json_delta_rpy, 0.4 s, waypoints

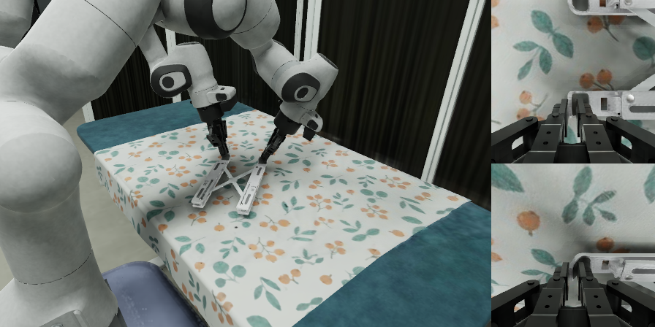R 609 -3 49, -30 36 -88, -74 -67 -2, 8. L 517 99 51, 19 -20 -96, -74 -67 0, 8. Camera 16 -750 528, 50 73 -47, 82 -57 0

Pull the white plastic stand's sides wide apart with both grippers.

{"right": {"position": {"x": 15.5, "y": -18.5, "z": 8.2}, "rotation": {"roll": -1.2, "pitch": 0.8, "yaw": 0.5}, "grip": 0.00}, "left": {"position": {"x": -13.4, "y": 11.5, "z": 5.9}, "rotation": {"roll": 0.1, "pitch": 0.2, "yaw": 0.5}, "grip": 0.00}}
